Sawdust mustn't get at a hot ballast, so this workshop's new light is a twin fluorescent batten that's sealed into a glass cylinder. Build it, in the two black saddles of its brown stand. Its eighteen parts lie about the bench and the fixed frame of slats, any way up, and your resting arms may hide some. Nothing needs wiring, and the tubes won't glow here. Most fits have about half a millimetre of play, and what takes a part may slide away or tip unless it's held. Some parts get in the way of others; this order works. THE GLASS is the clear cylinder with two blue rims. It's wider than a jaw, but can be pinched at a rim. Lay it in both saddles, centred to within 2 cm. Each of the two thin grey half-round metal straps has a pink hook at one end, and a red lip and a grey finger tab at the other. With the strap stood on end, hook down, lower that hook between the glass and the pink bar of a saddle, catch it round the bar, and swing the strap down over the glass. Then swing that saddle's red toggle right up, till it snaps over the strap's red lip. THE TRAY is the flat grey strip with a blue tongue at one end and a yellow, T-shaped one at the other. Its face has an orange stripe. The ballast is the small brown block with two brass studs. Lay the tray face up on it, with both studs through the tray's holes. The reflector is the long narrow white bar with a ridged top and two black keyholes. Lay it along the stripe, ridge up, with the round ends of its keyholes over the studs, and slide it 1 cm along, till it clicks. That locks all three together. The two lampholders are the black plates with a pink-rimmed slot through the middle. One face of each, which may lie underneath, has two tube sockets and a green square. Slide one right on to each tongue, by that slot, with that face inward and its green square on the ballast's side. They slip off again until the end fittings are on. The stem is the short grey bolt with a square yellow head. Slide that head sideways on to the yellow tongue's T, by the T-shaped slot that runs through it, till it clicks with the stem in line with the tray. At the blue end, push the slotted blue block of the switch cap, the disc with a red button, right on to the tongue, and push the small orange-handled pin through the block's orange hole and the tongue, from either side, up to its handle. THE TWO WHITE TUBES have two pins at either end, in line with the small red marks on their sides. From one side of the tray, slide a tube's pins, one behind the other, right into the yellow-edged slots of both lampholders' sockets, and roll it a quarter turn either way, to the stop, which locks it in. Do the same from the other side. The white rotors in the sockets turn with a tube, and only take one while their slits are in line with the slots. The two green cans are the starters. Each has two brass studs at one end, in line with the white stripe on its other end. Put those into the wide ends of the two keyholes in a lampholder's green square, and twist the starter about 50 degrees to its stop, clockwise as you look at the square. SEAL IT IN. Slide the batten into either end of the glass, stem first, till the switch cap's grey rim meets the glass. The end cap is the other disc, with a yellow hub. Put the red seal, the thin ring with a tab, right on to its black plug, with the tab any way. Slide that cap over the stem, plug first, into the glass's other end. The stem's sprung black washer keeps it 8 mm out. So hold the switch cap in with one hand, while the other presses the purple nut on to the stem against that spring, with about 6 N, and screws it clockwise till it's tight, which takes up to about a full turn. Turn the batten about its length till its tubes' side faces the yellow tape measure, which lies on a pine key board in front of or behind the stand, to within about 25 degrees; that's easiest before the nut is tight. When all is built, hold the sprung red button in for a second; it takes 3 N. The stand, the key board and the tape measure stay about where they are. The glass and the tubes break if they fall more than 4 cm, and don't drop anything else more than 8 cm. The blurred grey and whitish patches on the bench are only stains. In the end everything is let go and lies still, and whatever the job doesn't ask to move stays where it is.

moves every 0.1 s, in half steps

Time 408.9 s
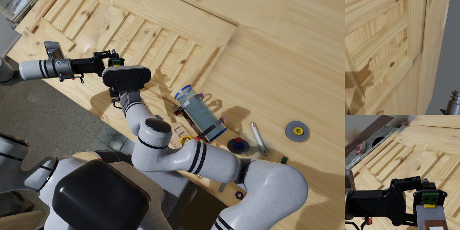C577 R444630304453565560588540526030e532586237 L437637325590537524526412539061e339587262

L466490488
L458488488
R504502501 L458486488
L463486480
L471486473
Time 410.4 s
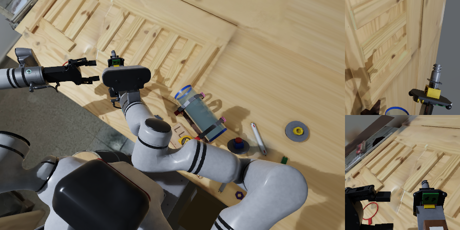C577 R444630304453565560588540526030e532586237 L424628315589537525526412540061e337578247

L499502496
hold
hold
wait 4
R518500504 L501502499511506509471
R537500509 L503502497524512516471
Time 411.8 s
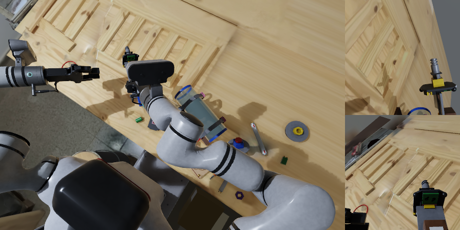C577 R458630307453565560588539527030e541587230 L425629313585547523548412502033e338576246

R547500510e523516478 L504506496528516517500
R545500509e520516478 L504508496528518517500
R544504507 L504508496528518517500
R544502507 L504508496528520517500
R544500510 L506508494528520517500
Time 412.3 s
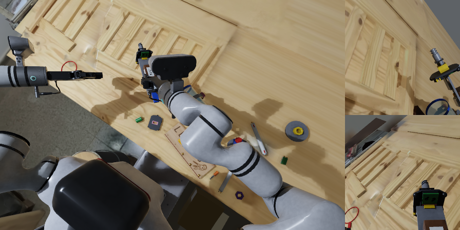C577 R470630309453565560588539527030e546589225 L426631311581554521558424471033e338575247

R525500506 L506508494528520517500
R506500500 L506510494528520517500e499510504
R497500497 L506510494527522516500e499510507
L509508494527522516500
L509510494525522517500
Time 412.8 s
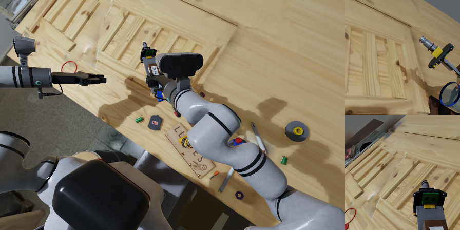C577 R472630310453565560588540526030e547589224 L428633310577560521560442445033e338575248

L507512493527524516500
L507512496527524516500
L509510494524524516500
L507510496525524517500
L506512497527526516500
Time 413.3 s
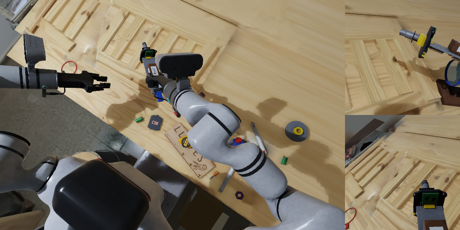C577 R472630310453565560588540526030e547589224 L430637308571568519550469419033e338574252

L507512499524526516500e500510520
L507514499523526514500
L507512501524528516500
L504512501523526514500
L506514503523528514500
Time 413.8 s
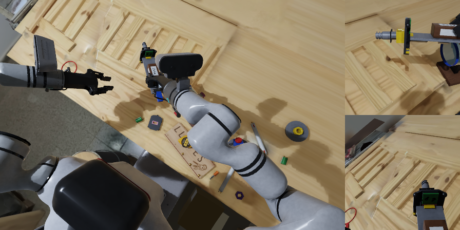C577 R472630310453565560588540526030e547589224 L431639308566573518534492406033e339575256

L506516503521528516500
L507512504521528516500
L507512504521530516500
L508514506521530516500
L507514507521530516500
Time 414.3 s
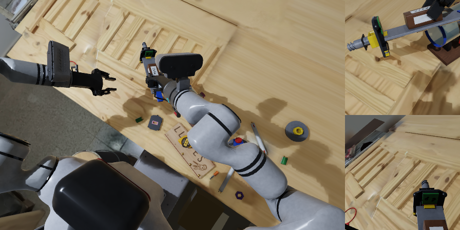C577 R472630310453565560588540526030e547589224 L433644309559579515504515401033e341573265

L510512507521528513500
L510510504515524510500
L508506503511520509500
L507506504511518509500
L508508506513520510500
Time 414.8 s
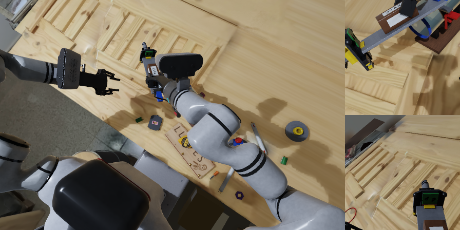C577 R472630310453565560588540526030e547589224 L435647309554583513483527405033e344572272

L510510504513520510500
L507504504508512506500e506510514
Le500512503
hold
hold
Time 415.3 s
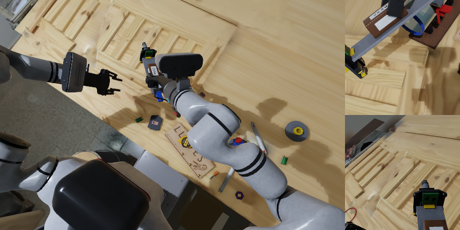C577 R472630310453565560588540526030e547589224 L435648309552584513475530408033e345573275

hold
L506506500507514504500
L511514500515528510500
L517516500517532511500
L520514500515532513500
L520514497515532513500
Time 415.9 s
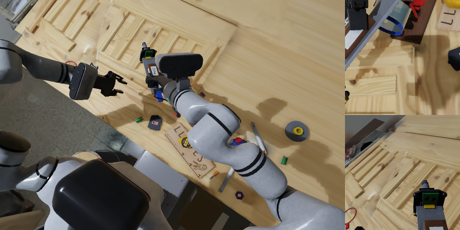C577 R472630310453565560588540526030e547589224 L438652309547588511450537422033e350575283

L520514497517534511500
L520516495515534513500
L520516492515534513500
L521514490514534511500
L521516487511534511500
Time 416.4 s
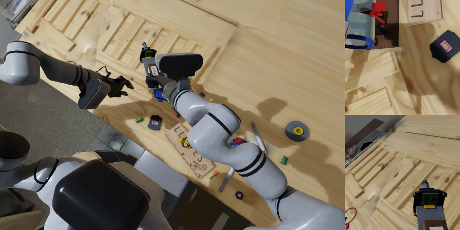C577 R472630310453565560588540526030e547589224 L443656307539591510425538446033e358577292

L520516486511534511500
L518516487511534511500
L516516485511536511500
L516516485511534511500
L514516483511534511500e539524526
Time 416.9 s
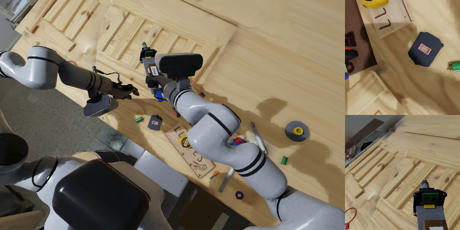C577 R472630310453565560588540526030e547589224 L446661303532594508409533474033e367580299

L514516480510536510500e539524523
L510518476507536510500
L509518477507536513500
L506518477507536513500
L507516479507536510500
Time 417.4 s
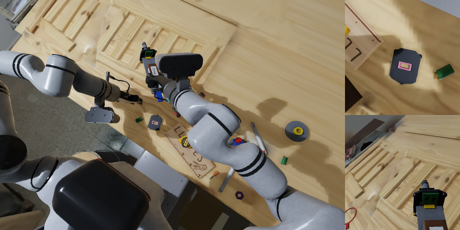C577 R472630310453565560588540526030e547589224 L448665297524597506403524508033e377584304

L504516479507536510500
L503514477504536510500
L500514477504536510500
L500516480504534510500
L502514484504536510500
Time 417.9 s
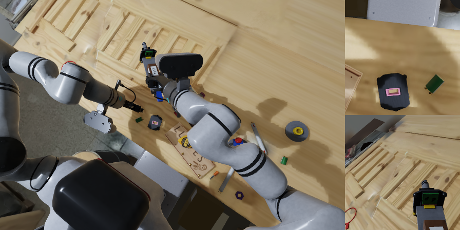C577 R472630310453565560588540526030e547589224 L448669292517598504410514541033e385586307

L503514486504536510500
L502514487501534510500e532518505
L503514489501536510500e531518503
L503514492501536510500
L504514493501534510500
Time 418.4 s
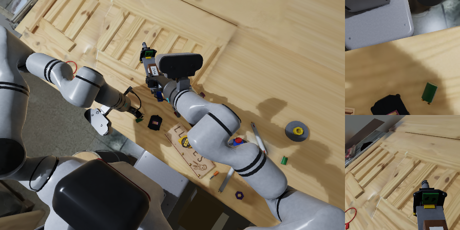C577 R472630310453565560588540526030e547589224 L448673289509600502429505570033e393589309

L503508494500518506500
L503508494499520504500
L501510496499530507500
L501508496499520507500
L501508496499520507500
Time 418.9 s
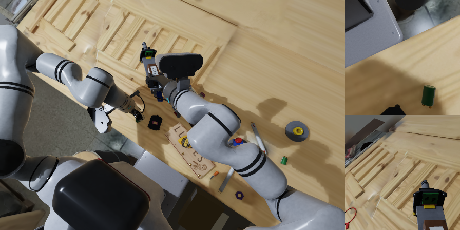C577 R472630310453565560588540526030e547589224 L449675288504600501446501584033e398590309

L501512496500532508500
L501508496500520506500
hold
hold
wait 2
L485516490
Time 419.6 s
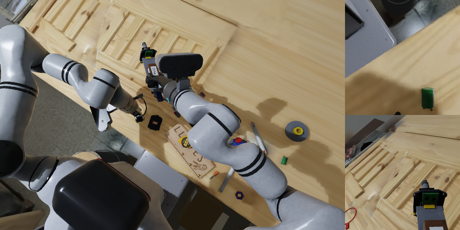C577 R472630310453565560588540526030e547589224 L449677287500600501458499591033e401591309

L473530481497500500500
L473530479
L485528487
L492526491
L494522494
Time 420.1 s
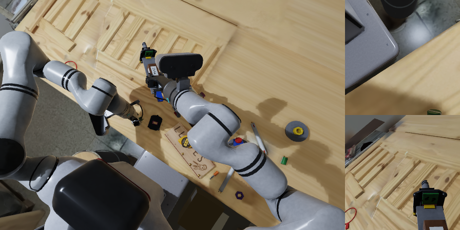C577 R472630310453565560588540526030e547589224 L444684284500600499458500591033e398595308

L496514496
L499512496
L500512497
L501514499
L501514501
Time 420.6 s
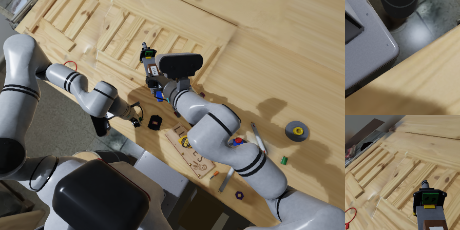C577 R472630310453565560588540526030e547589224 L443688283500600499458500591033e397597308

L500514500
L500508500499500499468
L503504500499500499468
L501500501501498499481
L501500501501498499484
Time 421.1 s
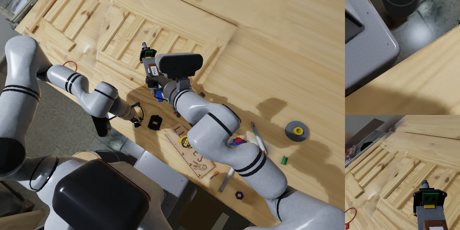C577 R472630310453565560588540526030e547589224 L444689283500600499458501591018e397598307

L500500500500500500484
L500500500500500500484
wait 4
L500478503
L503456506501496499490
L510456524506486492490
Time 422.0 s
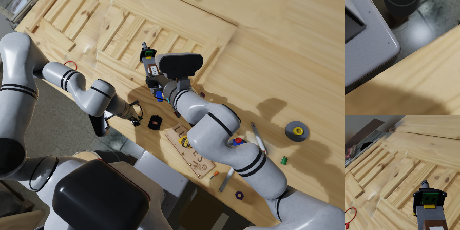C577 R472630310453565560588540526030e547589224 L444684284502600500455501589018e396595308

L514468540509478486490
L515474550509472483490
L515476552509468480490
L514476554509468477490
L512476552507470479490
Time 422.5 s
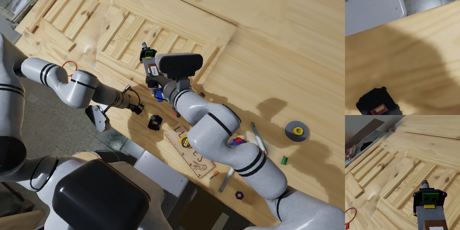C577 R472630310453565560588540526030e547589224 L449677295517598509435504576018e386591307

L508476554506470480490
L508476554506470477490
L507478555504468476490e442510475
L504478555502470476490e445514473
L501480552502470476490
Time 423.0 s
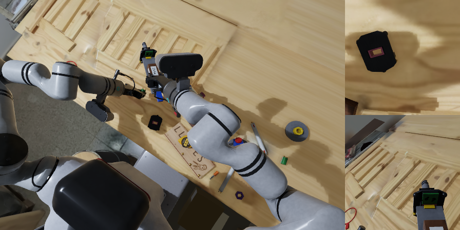C577 R472630310453565560588540526030e547589224 L452670310535592520418519554018e371592301

L497478554502468476490
L494478548500472475490
L491478545499472473490
L488478539496472473490
L488476537496474473490
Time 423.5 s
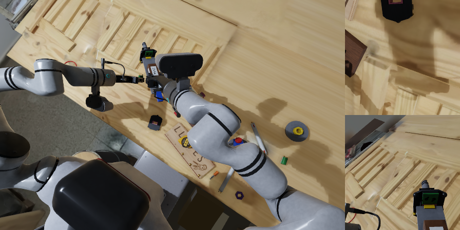C577 R472630310453565560588540526030e547589224 L452664321549582529414539533018e359594292

L486478534496474473490
L484478530495474472490
L486476525493474470490
L487476521492476472490
L487478518490478470490
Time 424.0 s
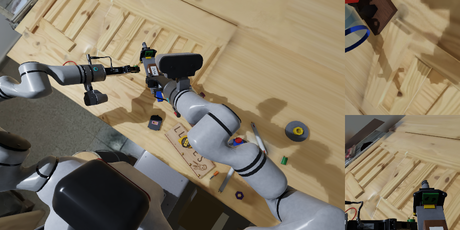C577 R472630310453565560588540526030e547589224 L449656329562568538424564510018e348597279

L489478517490478467490
L487480518490478467490
L487480521489478469490
L484482521488480467490
L484484518489482466490
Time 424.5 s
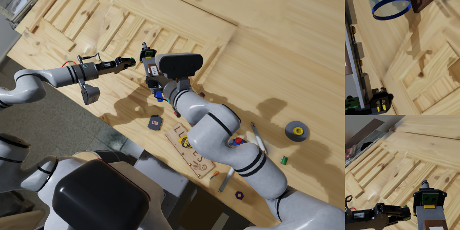C577 R472630310453565560588540526030e547589224 L446651334573551545446584492018e344601266

L480488514486482466490e489504463
L480486511486482466490
L480490505481482463490
L479492498482484462490
L479494490482486462490
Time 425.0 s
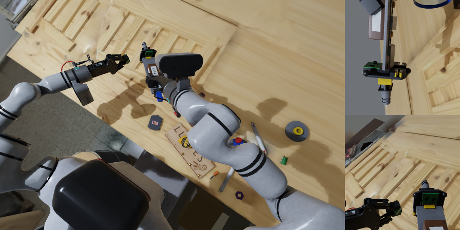C577 R472630310453565560588540526030e547589224 L442648335579535550472594479018e344612253

L477496488482488462490
L476498484482488462490
L475500480482490462490
R490500510507496487490 L485502487489494477490
R481502518513490473490 L494500497496496493490
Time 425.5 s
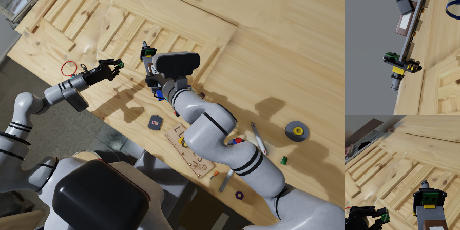C577 R471631311456565562590533529030e545588226 L437647332583518553502594465018e353625238

R473500521516486468490
R474500522516486468490
R477502522514486466490
R476502521513486465490
R474502522512486466490
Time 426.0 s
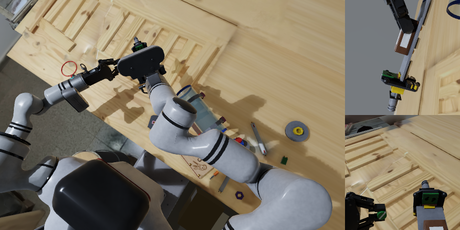C577 R466631316468569565591503541030e537581234 L437647332583518553502594465018e353625238

R474502522512486466490
R477502522510488465490
R476502521509486466490
R474500522507486465490e440488528
R477502522507486465490e435490525
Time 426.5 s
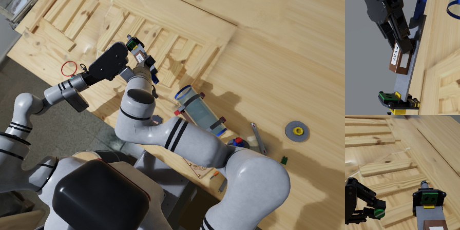C577 R461631323482571568581471551030e523575242 L436647332583518553502594465018e353625237

R472504520506486466490
R477504520505486465490
R476502518505488468490
R480502514502490473490
R483504511500490477490
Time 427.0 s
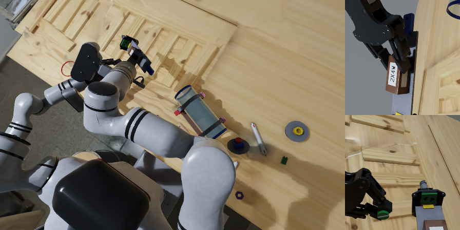C577 R455632328495571570561447559030e506571246 L436647332583518553502594465018e353625237

R493502507500496489490
R493504504502498490490
R494502508500496486490
R489502508500494483490
R491502508502494484490
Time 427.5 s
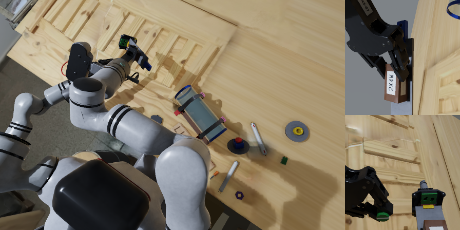C577 R453632330501571570551439561030e499571246 L436647332583518553502594465018e353625237

R491504506500494486490
R497502503499498493490
hold
hold
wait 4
L511486514
